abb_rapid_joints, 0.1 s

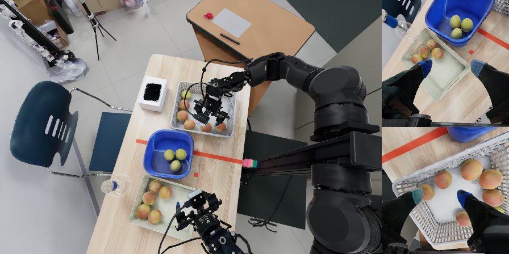R joints 39 43 -55 79 53 41 -64, 288 -141 107, 1 28 -96, 93 -35 -10, 68. L joints -28 -74 51 104 -48 -18 24, 309 191 187, 53 -41 -75, -77 -60 -22, 77. Camera 314 132 850, 6 -29 -95, -98 -20 0
T_ROB_R: MoveAbsJ [39.3,43.2,-55.0,79.3,52.8,41.4,-64.3], vmax, fine, tool0;
T_ROB_R: g_MoveTo 67.6;
T_ROB_L: MoveAbsJ [-27.5,-73.7,51.3,103.7,-47.8,-18.0,23.8], vmax, fine, tool0;
T_ROB_L: g_MoveTo 77.4;

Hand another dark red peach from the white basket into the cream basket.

T_ROB_R: MoveAbsJ [38.3,40.2,-55.9,74.4,47.7,41.9,-60.1], vmax, fine, tool0;
T_ROB_R: g_MoveTo 68.0;
T_ROB_L: g_MoveTo 78.3;
